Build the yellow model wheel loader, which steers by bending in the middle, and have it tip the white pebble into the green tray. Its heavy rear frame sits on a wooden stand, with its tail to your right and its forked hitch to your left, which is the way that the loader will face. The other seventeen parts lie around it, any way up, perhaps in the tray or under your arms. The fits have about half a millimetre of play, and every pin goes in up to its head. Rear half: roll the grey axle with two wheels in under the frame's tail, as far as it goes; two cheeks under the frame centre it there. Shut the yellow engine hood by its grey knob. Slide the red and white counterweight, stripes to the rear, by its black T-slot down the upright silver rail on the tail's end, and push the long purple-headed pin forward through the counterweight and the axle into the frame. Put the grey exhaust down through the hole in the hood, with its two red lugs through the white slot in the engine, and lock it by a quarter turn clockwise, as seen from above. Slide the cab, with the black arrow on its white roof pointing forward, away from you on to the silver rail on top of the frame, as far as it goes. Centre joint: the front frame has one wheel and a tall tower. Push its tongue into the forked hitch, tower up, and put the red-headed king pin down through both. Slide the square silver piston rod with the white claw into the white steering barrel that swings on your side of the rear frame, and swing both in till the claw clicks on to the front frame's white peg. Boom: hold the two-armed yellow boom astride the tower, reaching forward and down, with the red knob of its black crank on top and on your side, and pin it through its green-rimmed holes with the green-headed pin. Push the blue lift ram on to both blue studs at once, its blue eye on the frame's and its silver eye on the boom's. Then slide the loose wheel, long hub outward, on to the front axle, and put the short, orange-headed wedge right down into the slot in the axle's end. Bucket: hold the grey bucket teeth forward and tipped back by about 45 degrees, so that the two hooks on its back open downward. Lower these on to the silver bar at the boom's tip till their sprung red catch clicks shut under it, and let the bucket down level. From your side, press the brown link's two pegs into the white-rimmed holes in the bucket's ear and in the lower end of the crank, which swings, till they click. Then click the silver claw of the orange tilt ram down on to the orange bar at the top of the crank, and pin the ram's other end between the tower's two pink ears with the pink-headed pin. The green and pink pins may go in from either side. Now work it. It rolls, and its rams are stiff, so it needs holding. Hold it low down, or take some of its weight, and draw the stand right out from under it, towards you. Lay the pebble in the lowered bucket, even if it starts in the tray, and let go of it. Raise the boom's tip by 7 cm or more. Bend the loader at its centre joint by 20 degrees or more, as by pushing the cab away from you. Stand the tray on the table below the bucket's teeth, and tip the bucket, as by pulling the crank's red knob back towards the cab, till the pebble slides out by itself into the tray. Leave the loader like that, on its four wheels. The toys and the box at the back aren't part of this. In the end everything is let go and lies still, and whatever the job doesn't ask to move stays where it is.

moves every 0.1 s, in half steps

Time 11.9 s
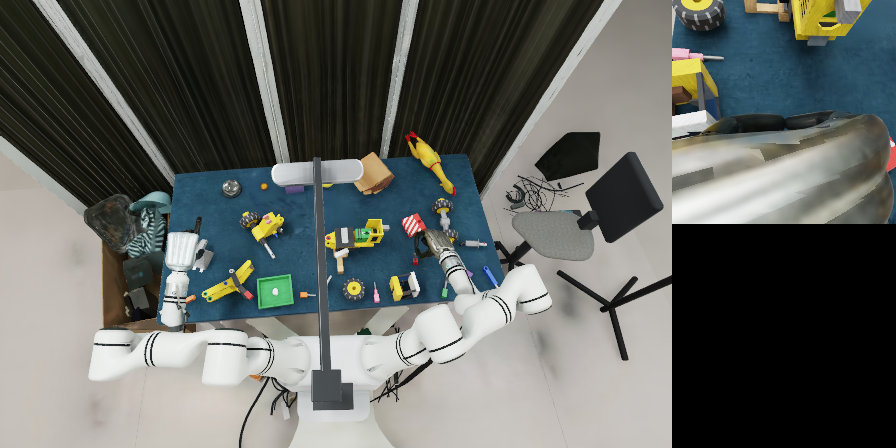C563 R566812387430571511501486599000e615728320 L398770380518566573510425565091e378722289

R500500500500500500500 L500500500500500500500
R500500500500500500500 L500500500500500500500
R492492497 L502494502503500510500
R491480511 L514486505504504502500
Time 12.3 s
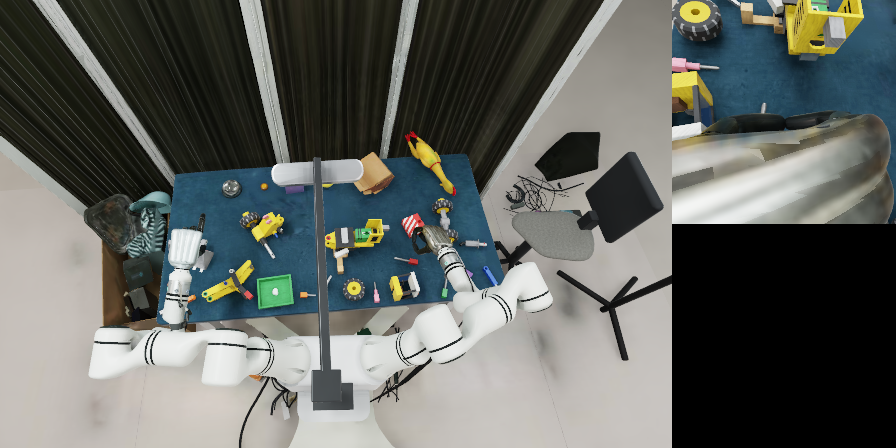C563 R565810388430570511500484599000e614727320 L400768381518565574513424563090e378722290

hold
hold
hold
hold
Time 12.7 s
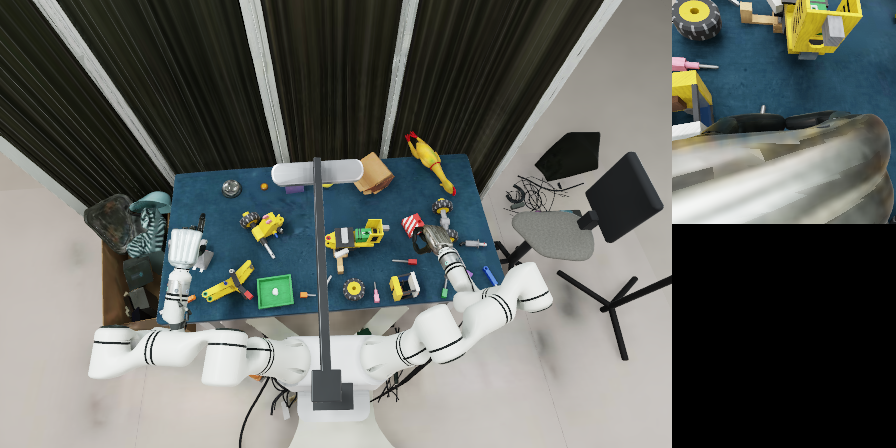C563 R565810388430570511500484599000e614727320 L400768381517565574513424563090e378723290

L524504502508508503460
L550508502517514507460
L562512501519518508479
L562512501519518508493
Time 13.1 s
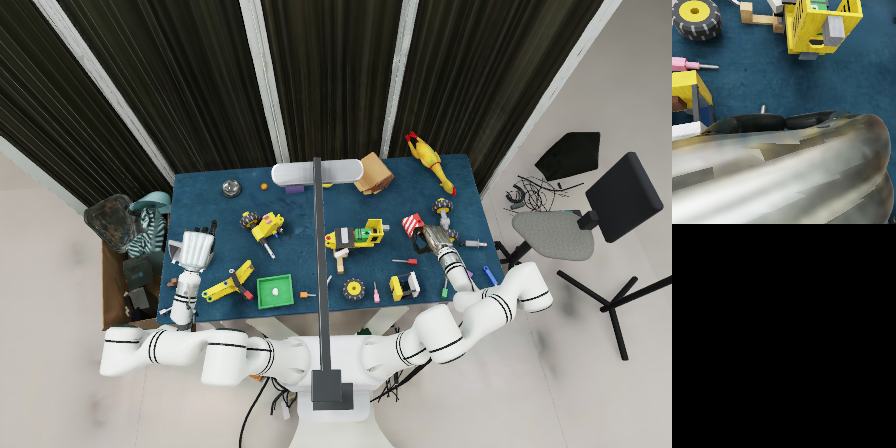C563 R565810388430571511500484599000e614727320 L409770381521557579523418553042e380731293

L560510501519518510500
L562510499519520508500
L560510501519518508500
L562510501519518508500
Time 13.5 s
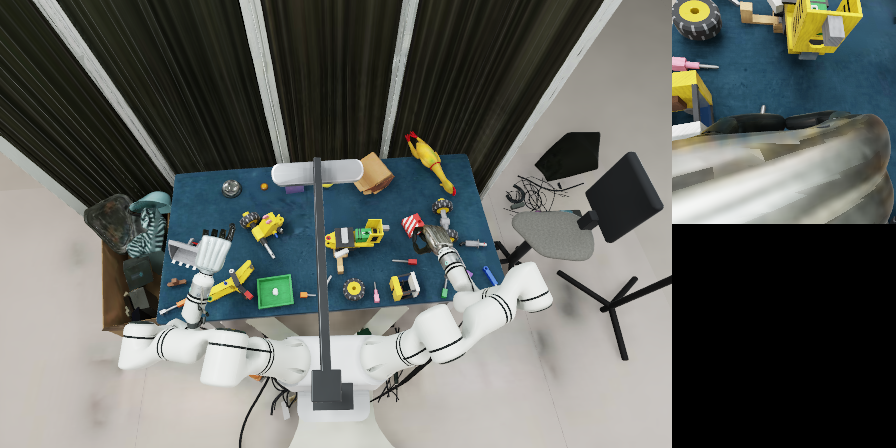C563 R565810388430571511500484599000e614727320 L421772382529548583534414538040e384741297

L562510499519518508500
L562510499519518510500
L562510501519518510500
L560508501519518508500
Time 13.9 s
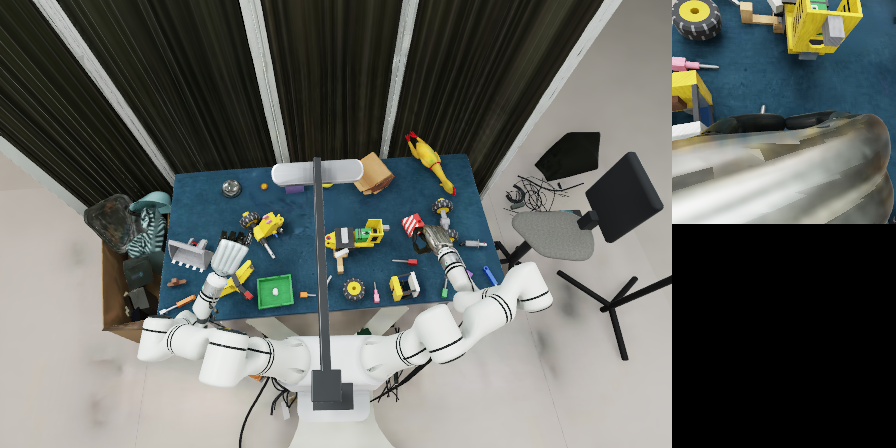C563 R565810388430571511500484599000e614727320 L433774382536539585544413521040e390751303

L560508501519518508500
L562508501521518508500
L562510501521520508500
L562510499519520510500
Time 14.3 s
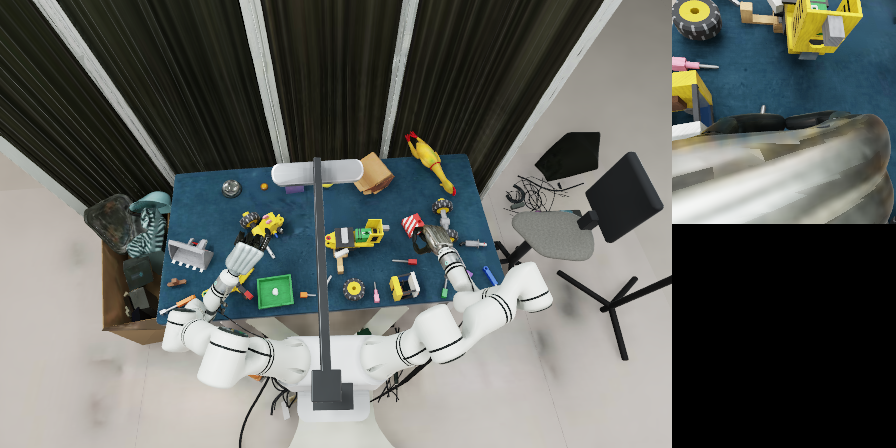C563 R565810388430571511500484599000e614727320 L446777382546529584552414502040e401760310

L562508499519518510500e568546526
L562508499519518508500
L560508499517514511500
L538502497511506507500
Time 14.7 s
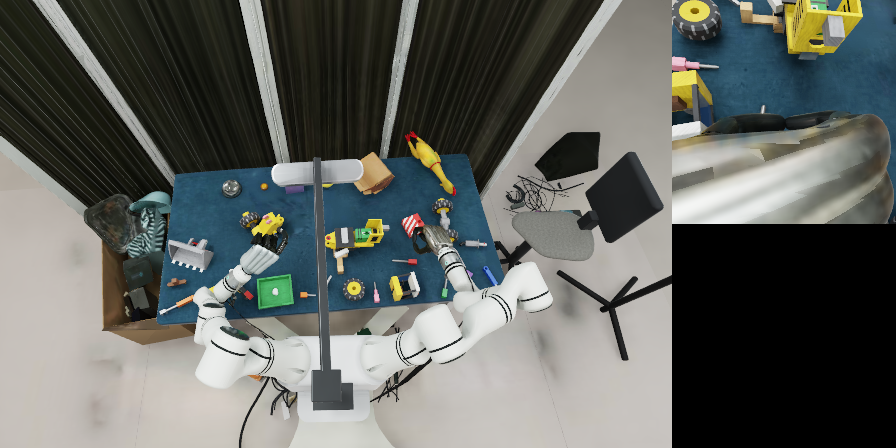C563 R565810388430571511500484599000e614727320 L457778383553523582557419486040e415768315

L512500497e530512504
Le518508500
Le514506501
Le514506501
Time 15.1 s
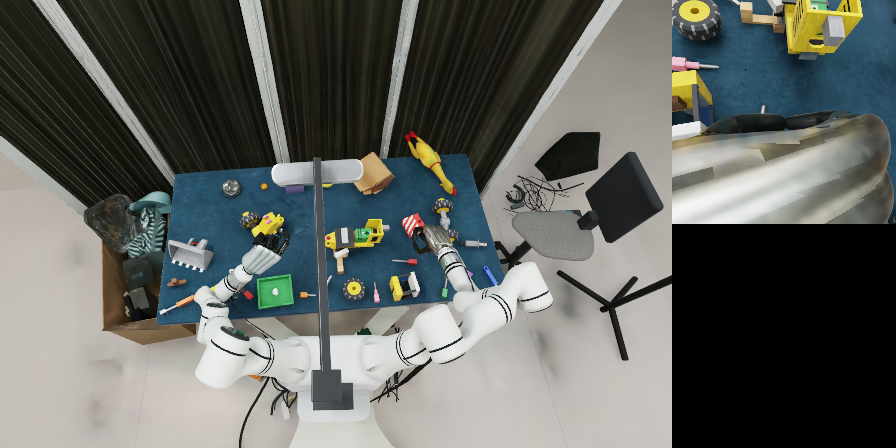C563 R565810388430571511500484599000e614727320 L458778383553523582557419485040e417768315

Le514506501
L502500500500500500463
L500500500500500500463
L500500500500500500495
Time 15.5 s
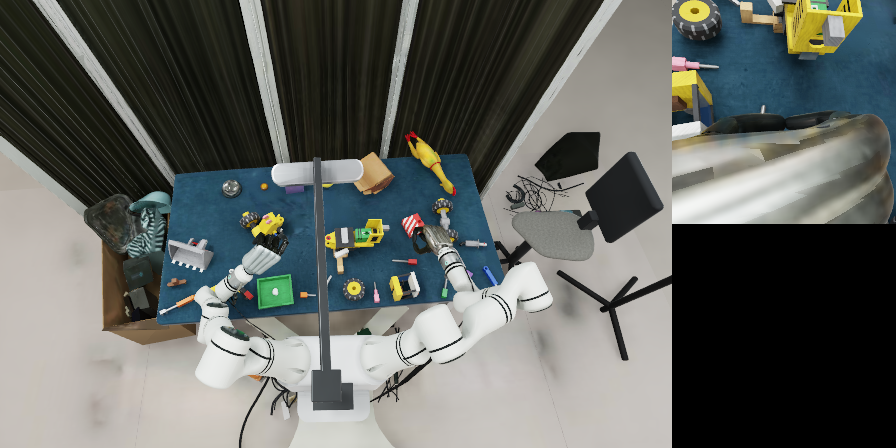C563 R565810388430571511500484599000e614727320 L458778382553523582557419485000e417768315

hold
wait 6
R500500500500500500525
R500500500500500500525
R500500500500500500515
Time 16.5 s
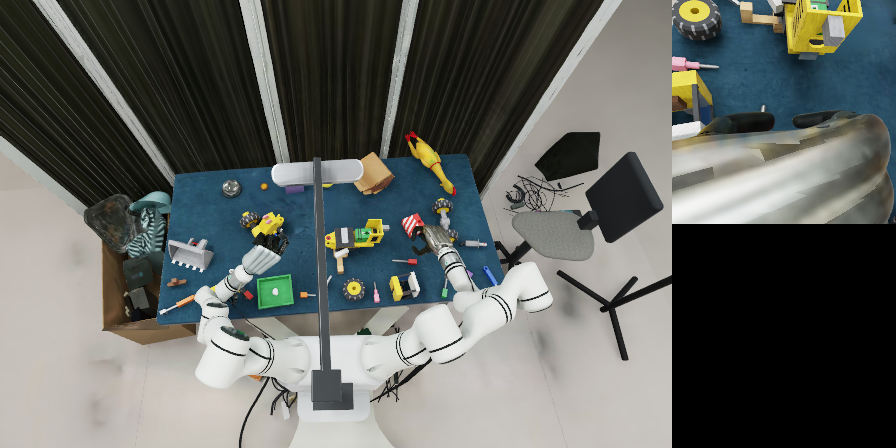C563 R565810388430571511500484599017e614727320 L458778382553522582557419485000e417768315

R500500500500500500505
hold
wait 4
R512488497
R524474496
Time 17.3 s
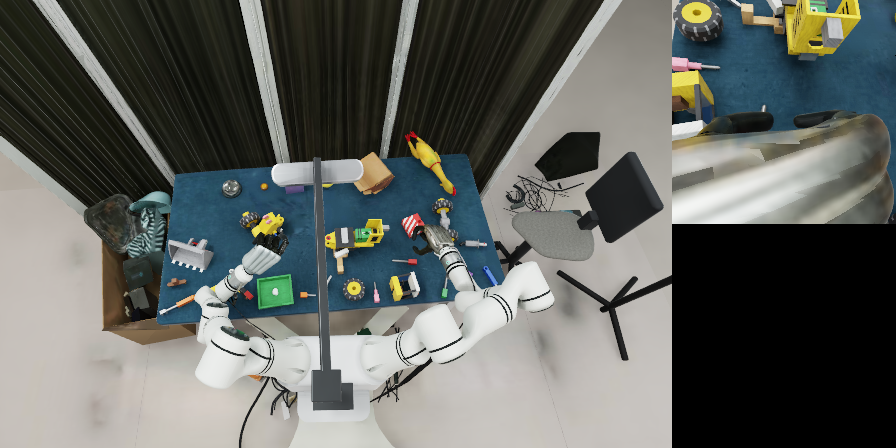C563 R566808388430570511500484599019e615725320 L458778382553522582557419485000e417768315

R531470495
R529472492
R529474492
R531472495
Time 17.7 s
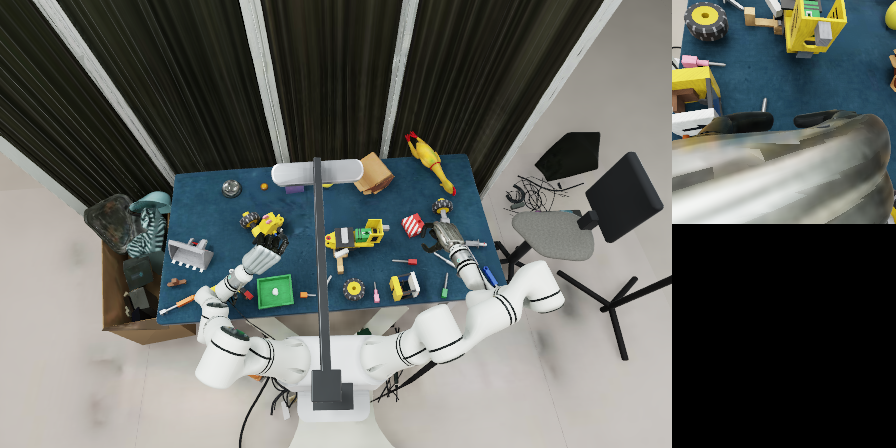C563 R572802387430570511500484599019e616717317 L458778382553522582557419485000e417768315

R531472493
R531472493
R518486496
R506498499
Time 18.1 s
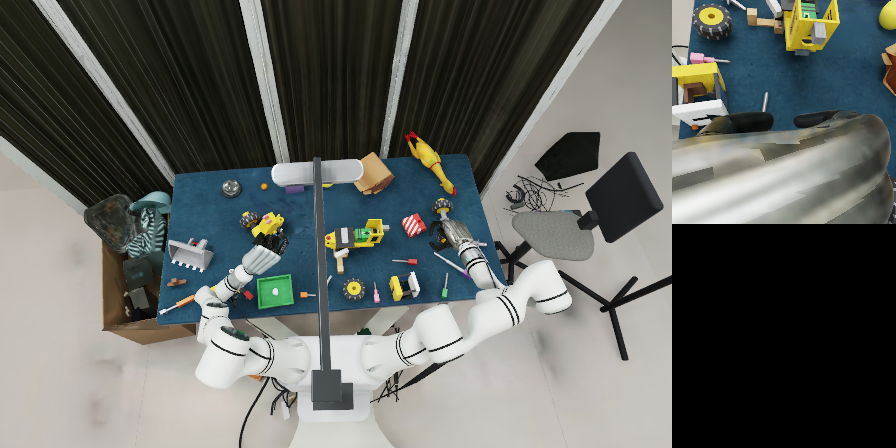C563 R577797387430571511500484599019e616712315 L458778382553522582557419485000e417768315

hold
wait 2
L498496502e500500500
L489486511502494494500e498498502
L476472524505486488500e498498502
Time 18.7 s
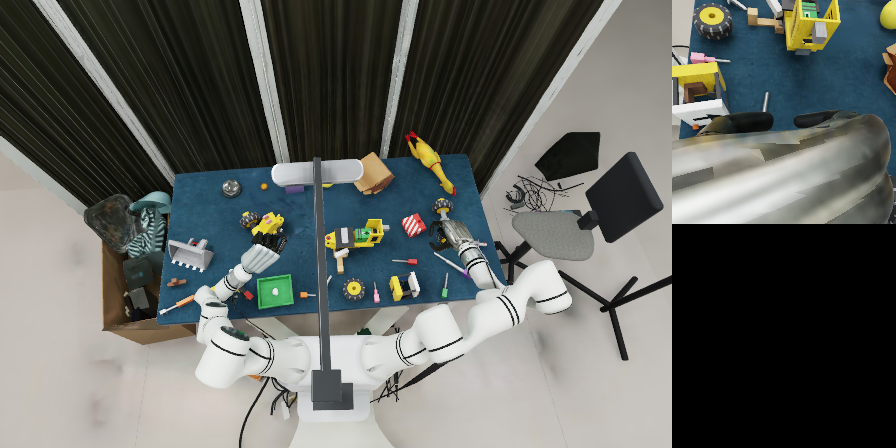C563 R577797386430571511500484599019e616712315 L456776384551520584555418486000e417768316

L465458533507480483500e494494503
L454446542510476479500e487490507
L438436549508472475500e481486508
L421432552508466471500e475482508
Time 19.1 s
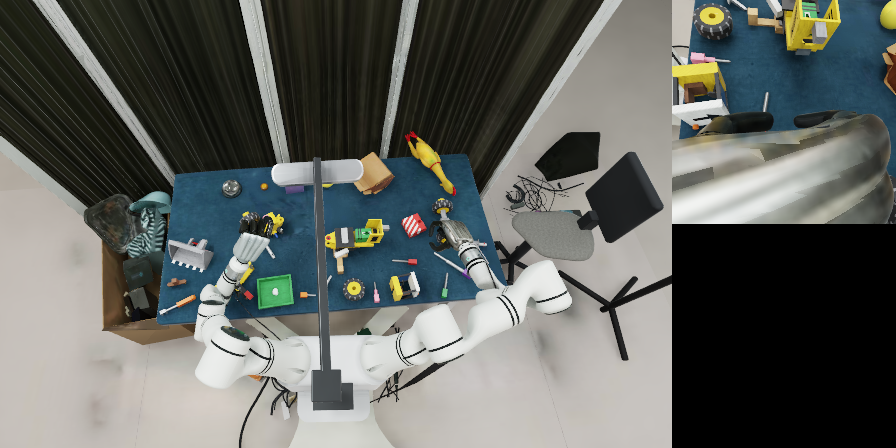C563 R577797386430571511500484599019e616712315 L445765393536507593544411490000e415766317

L405434552505464464500e479484508
L395440553503460462500e481482508
L385448551499458460500e479480510
L380460546494460455500e477478510
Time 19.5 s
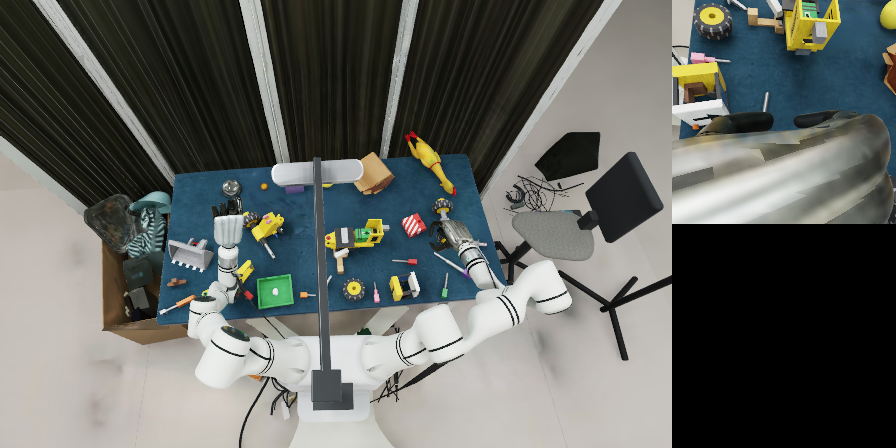C563 R577797386430571511500484599019e616712315 L422753404508500600519402499000e410762318

L380476544490462453500e477476510
L386496541484464451500e481478510
L397516536478466450500e481476510
L413534533474472450500e481474510
